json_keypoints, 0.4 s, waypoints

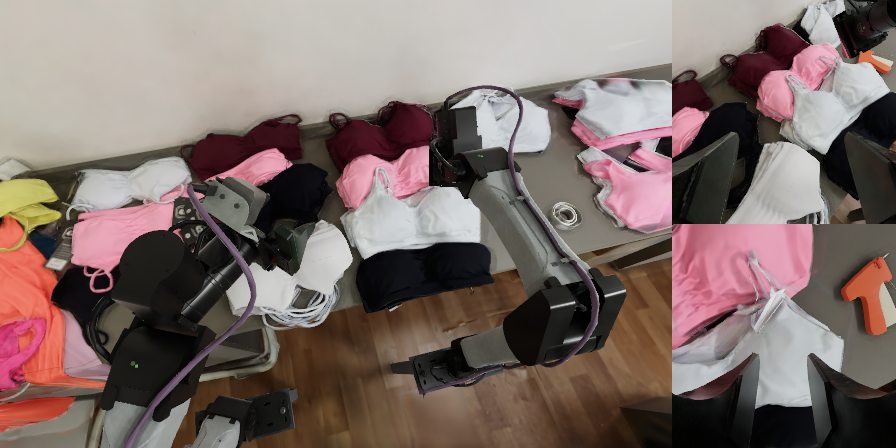R 397 -321 190, 56 -39 -73, -33 -91 24, 39. L 282 58 381, 68 -73 -11, -73 -68 2, 86. Camera 51 31 802, 42 -10 -90, -22 -97 0
{"right": {"points": [330.0, -273.6, 278.0, 406.8, -293.8, 183.4, 387.4, -347.3, 197.2]}, "left": {"points": [200.5, 144.7, 394.9, 243.3, 21.4, 382.1, 320.5, 93.7, 380.5]}}

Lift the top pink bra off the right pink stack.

{"right": {"points": [384.0, -132.2, 271.0, 459.8, -145.5, 174.4, 452.9, -200.1, 194.2]}, "left": {"points": [200.5, 144.7, 395.2, 242.8, 21.0, 382.4, 320.9, 94.1, 380.7]}}
